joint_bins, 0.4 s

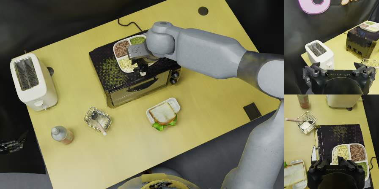R joints -121 -76 79 89 71 -25 -41, 515 39 287, 15 32 -94, 96 18 21, 23. L joints 141 -53 -114 -121 -51 34 52, 305 476 317, 77 -28 -57, -36 -93 -3, 102. Camera 84 35 1249, 31 -2 -95, -7 -100 0

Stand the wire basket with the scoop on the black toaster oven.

133 131 131 134 133 123 130 60 128 128 128 128 128 128 128 255
